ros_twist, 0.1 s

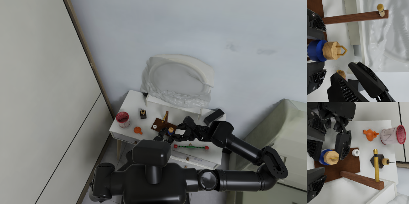R 342 -147 101, 40 61 -68, 84 -55 0, 52. L 370 -124 44, 75 -63 -20, -65 -76 -1, 42. Camera -157 -5 1175, 57 0 -82, -3 -100 -2

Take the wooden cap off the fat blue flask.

right_twist: {linear: {x: 0.023, y: 0.021, z: -0.003}, angular: {x: -0.37, y: 0.25, z: 0.43}}
right_gripper: {position: 0.052}
left_twist: {linear: {x: -0.005, y: 0.000, z: 0.000}, angular: {x: 0.00, y: 0.00, z: 0.00}}
left_gripper: {position: 0.000}
